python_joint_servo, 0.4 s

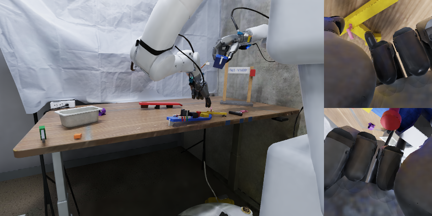R joints -46 -62 -5 -106 0 54 42, 396 -123 293, 2 31 -95, -61 -75 -26, 41, tips -73 -140 220, -72 -192 221, -31 -144 124, -10 -148 122, 4 -150 111. L joints 32 32 54 -112 47 8 -44, 417 -70 56, -19 -12 -98, 91 -40 -13, 33, tips -52 140 226, -50 182 227, -23 143 133, -3 147 129, 11 154 117. Camera -321 512 228, 90 -39 -20, -40 -92 0
right.servo_j([-0.802, -1.086, -0.079, -1.853, -0.007, 0.944, 0.734])
right.gripper.move(0.041)
right.move_thumb(-0.073, -0.140, 0.220)
right.move_index(-0.072, -0.192, 0.221)
right.move_middle(-0.031, -0.144, 0.124)
right.move_ring(-0.010, -0.148, 0.122)
right.move_little(0.004, -0.150, 0.111)
left.servo_j([0.564, 0.562, 0.938, -1.955, 0.829, 0.133, -0.761])
left.gripper.move(0.033)
left.move_thumb(-0.052, 0.140, 0.226)
left.move_index(-0.050, 0.182, 0.227)
left.move_middle(-0.023, 0.143, 0.133)
left.move_ring(-0.003, 0.147, 0.129)
left.move_little(0.011, 0.154, 0.117)

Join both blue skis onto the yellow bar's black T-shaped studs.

right.gripper.move(0.000)
left.servo_j([0.544, 0.532, 0.965, -1.859, 0.839, 0.101, -0.708])
left.gripper.move(0.036)
